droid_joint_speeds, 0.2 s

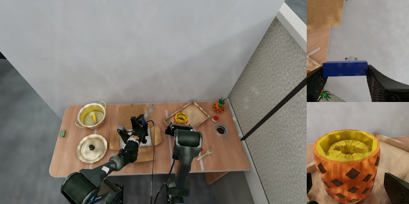R joints -9 110 -15 3 -67 -1, 352 -211 48, 91 -16 -39, -17 -99 0, 99. L joints -39 73 -22 -36 -34 -89, 313 2 186, 92 -28 -29, 37 30 88, 56. Camera -122 -37 1001, 56 -2 -83, -3 -100 0

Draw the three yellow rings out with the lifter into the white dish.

[0.00, 0.09, -0.11, 0.00, 0.02, 0.00, 0.00, 0.00, 0.00, 0.00, 0.00, 0.00, 0.00, 0.60]
